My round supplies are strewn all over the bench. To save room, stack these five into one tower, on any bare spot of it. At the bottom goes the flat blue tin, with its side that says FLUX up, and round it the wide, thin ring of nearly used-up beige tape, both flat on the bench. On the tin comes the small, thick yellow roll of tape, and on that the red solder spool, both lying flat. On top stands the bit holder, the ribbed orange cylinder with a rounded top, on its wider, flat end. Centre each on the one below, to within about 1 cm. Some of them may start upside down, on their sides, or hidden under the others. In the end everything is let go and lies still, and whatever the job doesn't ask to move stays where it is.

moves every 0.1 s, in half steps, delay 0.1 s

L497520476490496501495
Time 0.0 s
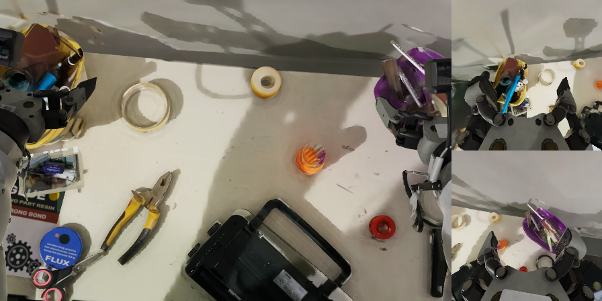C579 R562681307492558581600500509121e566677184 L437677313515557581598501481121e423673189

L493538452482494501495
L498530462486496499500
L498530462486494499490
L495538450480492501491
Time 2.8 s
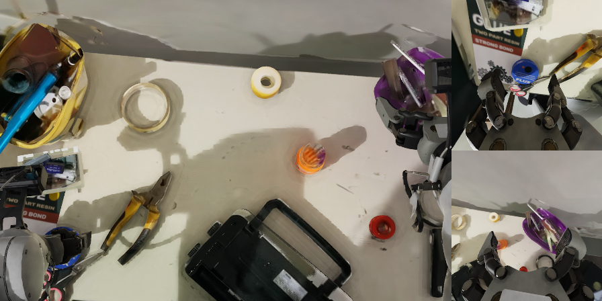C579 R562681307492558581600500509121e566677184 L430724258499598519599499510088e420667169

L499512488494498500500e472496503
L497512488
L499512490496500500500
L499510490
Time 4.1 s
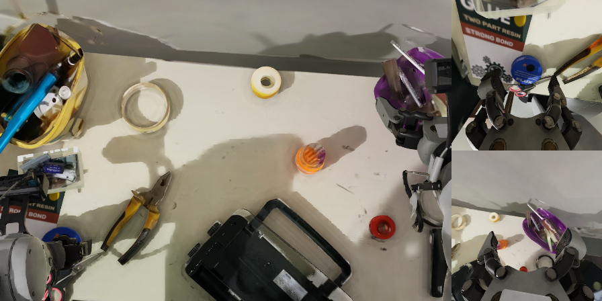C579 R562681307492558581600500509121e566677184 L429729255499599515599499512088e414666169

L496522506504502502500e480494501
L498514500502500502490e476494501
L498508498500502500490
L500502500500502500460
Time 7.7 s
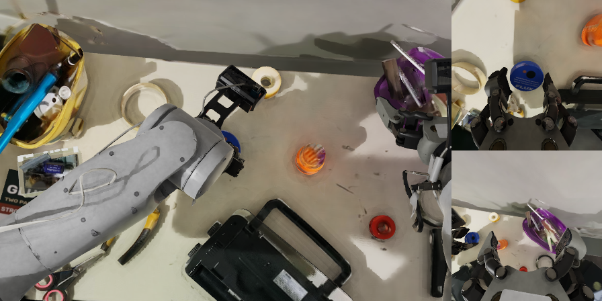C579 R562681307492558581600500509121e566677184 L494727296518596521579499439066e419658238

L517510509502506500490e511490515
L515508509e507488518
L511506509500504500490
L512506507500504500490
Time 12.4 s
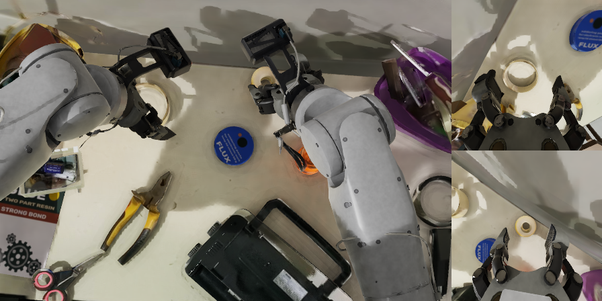C579 R514722326468576556587499550077e556674214 L465725313531593520555499417104e399647240

R488508505 L484506507
R490508507 L484506507500502500500
R492506502 L488504505
R496502500 L492502502
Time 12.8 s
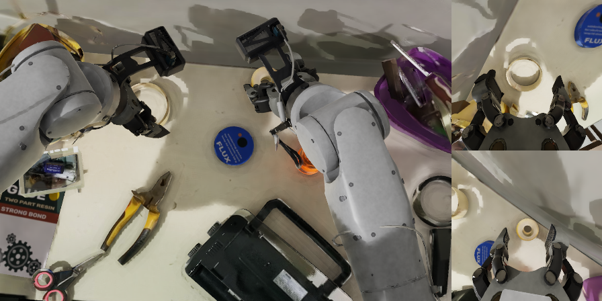C579 R513724327467577555586500551077e555673216 L463725314532593520554500416104e398646240

L496502500
hold
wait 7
R500508502
R500518502
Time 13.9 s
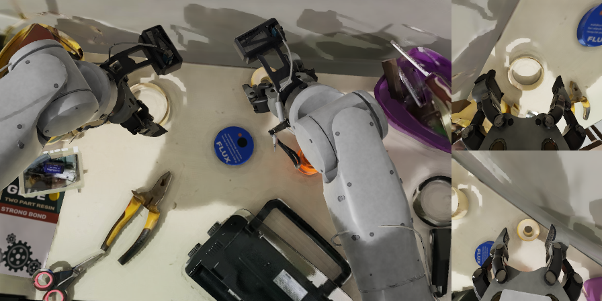C579 R512724327467576556586500551077e555673216 L462725314532593520554500416104e398646240

R502524498
R502524498
R502516498498498498486
R502510498498498498486
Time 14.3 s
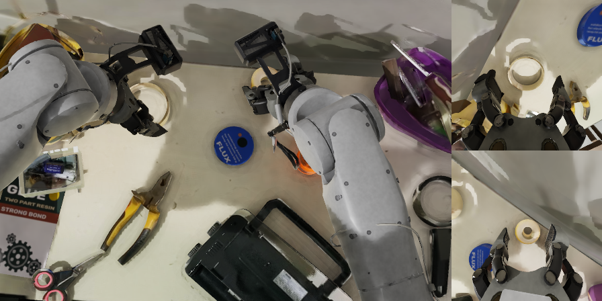C579 R512729327467577555586500551072e555673216 L462725314532593520554500416104e398646240

R502502502500500500460
R502502500500500500460
R502502500500500500460
R502502500500500500460
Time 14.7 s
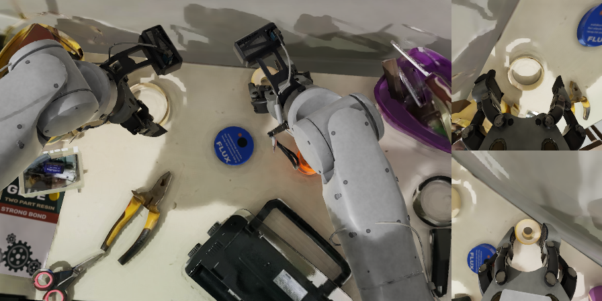C579 R512729327467577555586500552051e555673216 L462725314532593520554500416104e398646240

R495484486500498500460
R489468473500496500460
R478466455500492500490
R471474439500490500490
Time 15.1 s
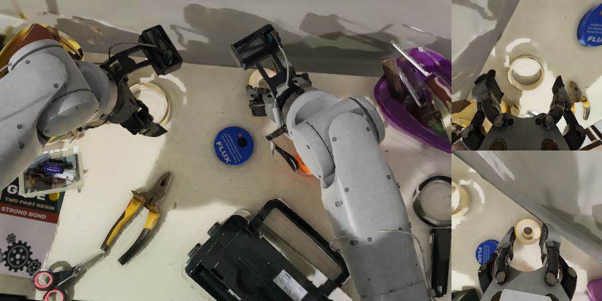C579 R510723323466577554584500554051e555674213 L462725314532593520554500416104e398646240

R473482441500492500490
R473494441498492500490
R475500443498492500490
R475504447500494500490
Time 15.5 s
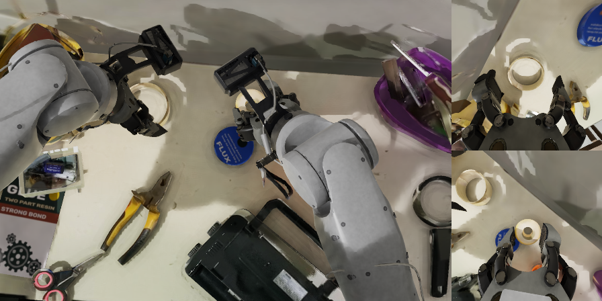C579 R504720312462577552581500559051e555676205 L462725314532593520554500416104e398646240

R482504455500494500490
R488504471
R493506478
R493508478500498498490
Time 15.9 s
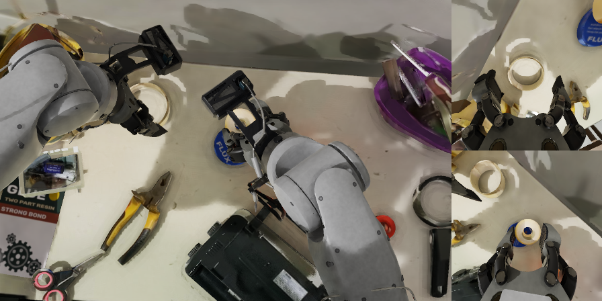C579 R501721306461576551580500561051e555677200 L462725314532593520554500416104e398646240

R491508476
R493506480498496500490
R495506484
R497506486
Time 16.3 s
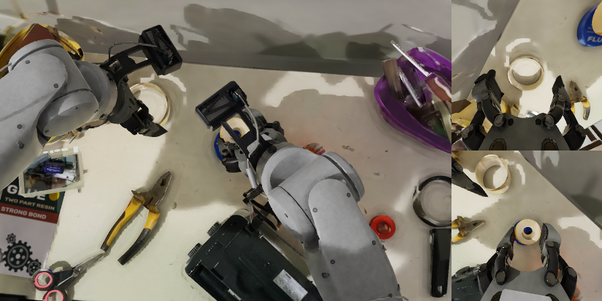C579 R499721302460577550578500562051e555678198 L462725314532593520554500416104e398646240

R495506484
R495506484500498500490
R497506488
R502504494
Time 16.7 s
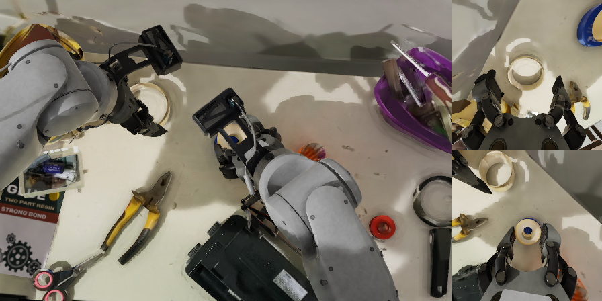C579 R498722300459577550578500563051e556678196 L462725314532593520554500416104e398646240

hold
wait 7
R500504500 L500512500
R500508502 L498524500
R502510502 L498532498
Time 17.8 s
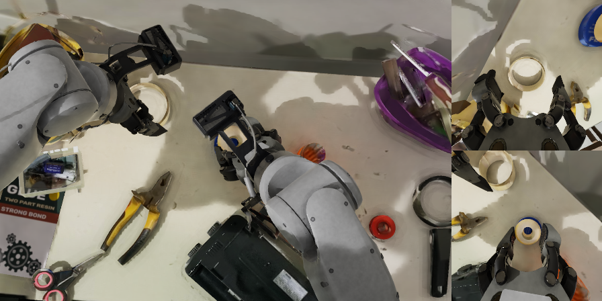C579 R498723300459577550578500563051e556678196 L462727315532593520554500416104e399647240

R502508502 L498532498
R502504504500500500523 L500520500500500500492
R502504502500500500523 L502508498500500500492
R502502504502500500520 L504502500500500500460
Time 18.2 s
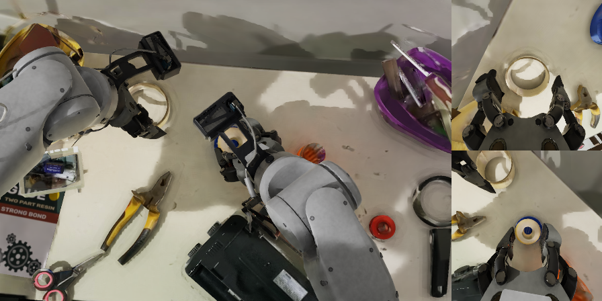C579 R498724300459577549578500563068e556678196 L461732315532593520554500416097e400648240

R500502502500500500505 L502502500500500500460
R504476498500496498500 L502500500500500500460
R508450496498492496500 L502500500500500500460
R524434495500486494500 L512486495500500500460
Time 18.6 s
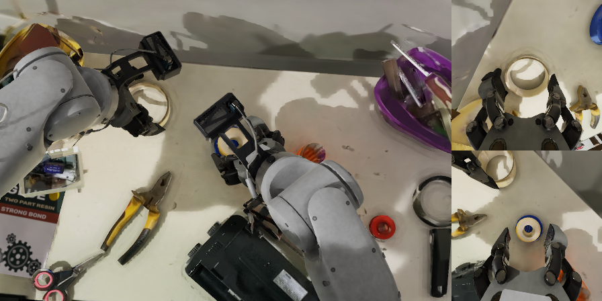C579 R499720298459578547575500566072e557678197 L462732315532593520554499416086e400648240

R536434490500482494500 L520470491
R540444490500484494500 L526464493
R549458483500482494500 L535464488
R559470475500480492500 L549462483
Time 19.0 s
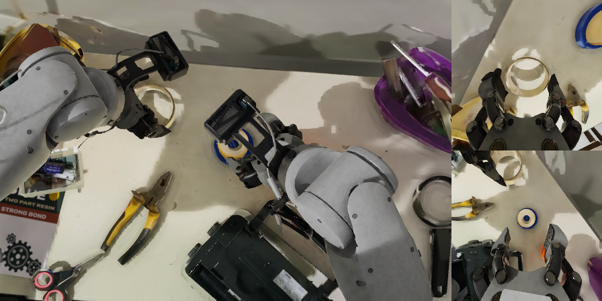C579 R505710294455580539565499576072e563677198 L466726312531593520555499416086e400647240

R569476474497482490500 L559460479
R543486484498488494500e560486507 L541472488
R545496484500488494494e572482504 L543478486
R559504473500482492494 L553478479
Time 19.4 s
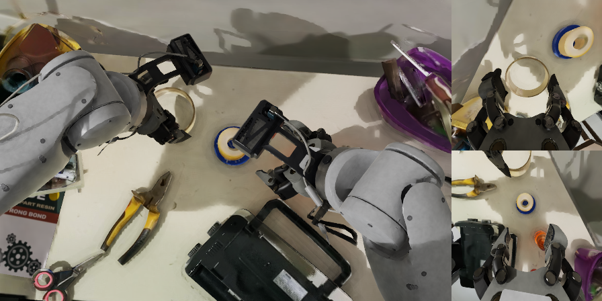C579 R515707289454583533556498583071e574675198 L474721309531593520555499417086e402648240

R572506468497480490500 L573472472
R555506477498488492500e572470498 L551480481e524516501
R553508479498488492500e578462498 L547488483e526516499
R561514471497482490500 L555494477
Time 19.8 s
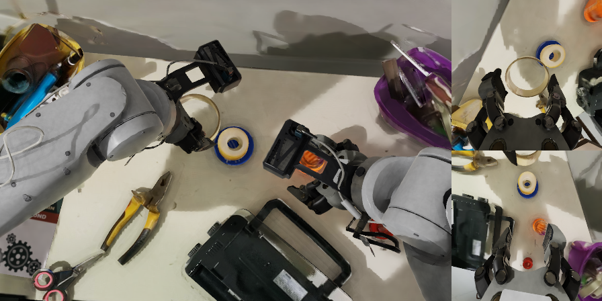C579 R525708283454585525545498589068e588669197 L484718305531593520555500416086e406650241

R572518468497480490500 L569494470
R551514475498486494500e564456495 L549496477
R551518477498488494500e566450498 L537504484
R561524471497482490500 L533512486
